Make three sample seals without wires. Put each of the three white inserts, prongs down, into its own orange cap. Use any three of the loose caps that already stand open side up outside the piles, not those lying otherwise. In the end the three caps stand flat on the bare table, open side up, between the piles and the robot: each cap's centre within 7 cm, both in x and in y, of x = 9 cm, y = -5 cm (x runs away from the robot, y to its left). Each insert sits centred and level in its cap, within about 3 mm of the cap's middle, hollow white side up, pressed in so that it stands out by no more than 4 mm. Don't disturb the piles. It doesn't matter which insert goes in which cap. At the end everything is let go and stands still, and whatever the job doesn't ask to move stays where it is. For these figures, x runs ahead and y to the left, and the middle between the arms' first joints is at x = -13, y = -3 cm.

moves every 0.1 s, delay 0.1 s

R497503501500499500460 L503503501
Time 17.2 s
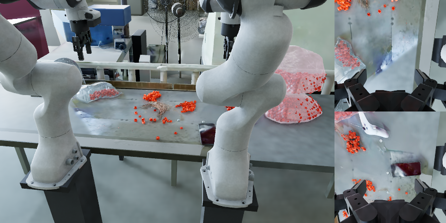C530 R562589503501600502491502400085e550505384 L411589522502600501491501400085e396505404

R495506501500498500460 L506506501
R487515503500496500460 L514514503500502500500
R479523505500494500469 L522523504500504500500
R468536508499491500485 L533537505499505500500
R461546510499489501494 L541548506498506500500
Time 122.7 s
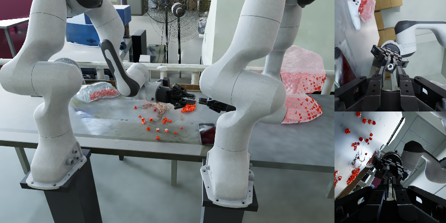C530 R537629497407500537479418447006e583511457 L530629500593500463493401484021e417526499

R499499499
R497499499
R495498500
R493498500
R492499501
R492499502
R493500503
R494500504
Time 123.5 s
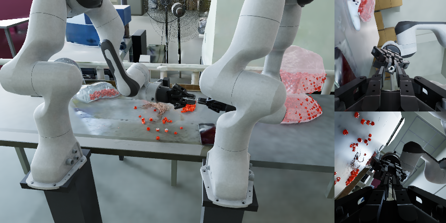C530 R536628497407500537479418447006e583511456 L530629500593500463493401484021e417526499

R495500504
R496500505
R496500505
R496500505
R497501504
R498501503
hold
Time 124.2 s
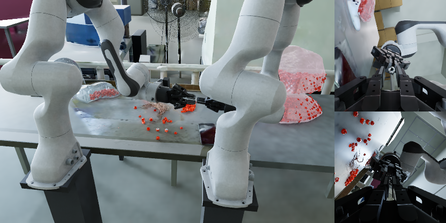C530 R535628497407500536479418447005e582511456 L530629500593500463493401484021e417526499

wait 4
R499500500
R498500500
R497500501
R496500501
R495500501
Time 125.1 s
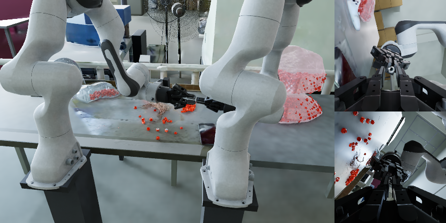C530 R534629498407500537479418447005e582511457 L530629499593500463493401484021e417526499

R495500501
R495500501
R496500501
R497500500
R497500500
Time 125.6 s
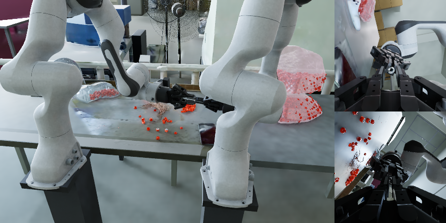C530 R533629498407500538479418447005e582511457 L530629500593500463494401484021e417526499

R497499500 L500500499500500500479
R497499500 L500500499500500500479
R497499500 L500499499500500500479
R497499500 L500499499500500500492
R497499500 L500499499500500500491
